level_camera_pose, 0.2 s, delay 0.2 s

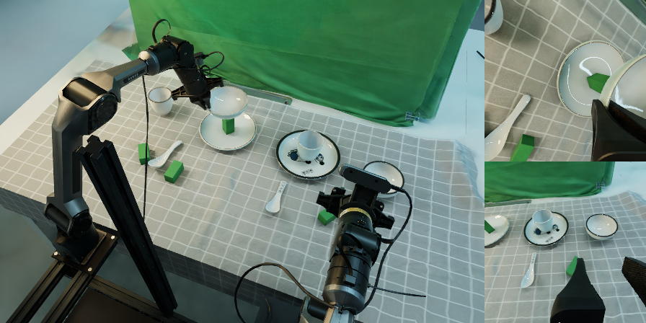R 235 656 430, 27 58 77, 93 6 -37, 48. L -101 742 805, 24 95 18, 96 -26 10, 6. Camera 875, 0 78 62, 100 0 0
R559664357527558577593506463048 L475685451524595518596474510006

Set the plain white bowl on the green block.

R559664357527558577593506463049 L475687453525595521596473511000
